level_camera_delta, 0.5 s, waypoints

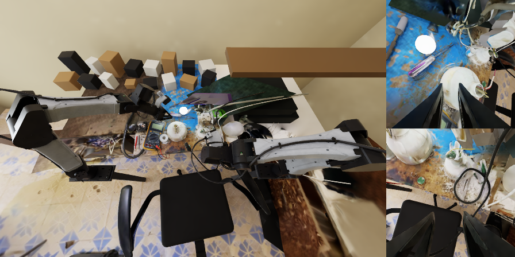R 97 555 166, -21 87 45, 91 1 42, 47. L -134 554 364, 68 72 14, 56 -39 -73, 27. Camera 657, 1 89 45, 100 -1 0

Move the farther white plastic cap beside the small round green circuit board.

R500500500500500500501 L596514516507556482503
